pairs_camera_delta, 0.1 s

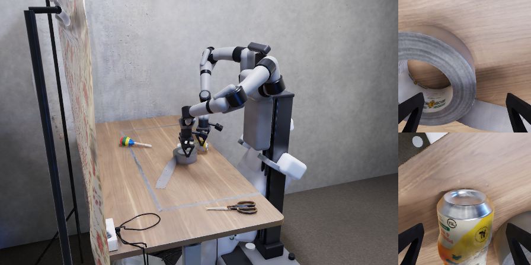R 23 50 2050, -1 94 33, -17 33 -93, 89. L -67 101 1900, -1 93 37, 17 37 -91, 89. Camera 818, 0 -94 -34

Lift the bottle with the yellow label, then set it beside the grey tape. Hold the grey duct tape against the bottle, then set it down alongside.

R: position x=-2 y=-13 z=-5 rotation rx=+0.0 ry=+0.2 rz=+0.0 grip=+1 | L: position x=-1 y=-14 z=-5 rotation rx=+0.1 ry=+0.2 rz=+0.0 grip=+1
